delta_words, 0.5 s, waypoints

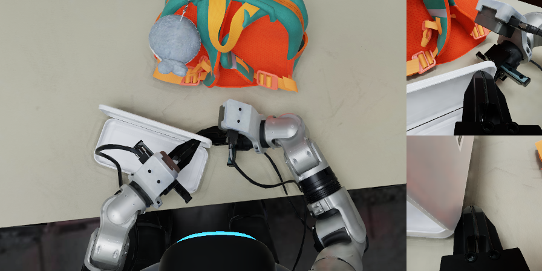R -4 896 151, -91 42 4, 11 14 98, 0. L -14 815 125, 69 22 69, 70 1 -71, 0. Camera 914, 0 99 17, 100 0 0

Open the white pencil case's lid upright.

R right 1 up 1 away 3 tipaway 1 cw 1 L down 1 away 5 tipaway 0
